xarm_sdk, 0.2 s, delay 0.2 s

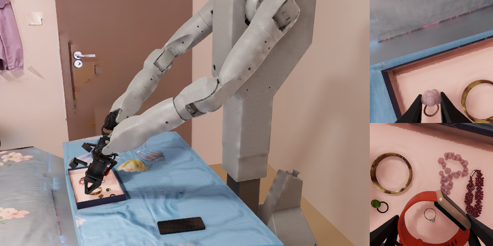R 659 -36 63, 36 9 -93, 25 -97 0, 73. L 731 104 50, 41 -13 -90, -28 -96 0, 20. Base. Camera 885 1667 885, -31 -89 -34, -94 33 0
right.set_servo_cartesian([658.6, -35.5, 62.8, 179.8, -21.8, 14.7])
right.set_gripper_position(693)
left.set_servo_cartesian([731.3, 104.4, 50.1, 179.9, -25.7, -16.5])
left.set_gripper_position(193)
base.move(0.0, 0.0, 0.0)

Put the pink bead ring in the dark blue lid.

right.set_servo_cartesian([648.8, -30.9, 23.8, 180.2, -21.1, 14.4])
right.set_gripper_position(648)
left.set_servo_cartesian([730.6, 94.7, 20.8, 178.7, -25.9, -14.2])
left.set_gripper_position(154)
base.move(-0.2, -0.1, 0.0)
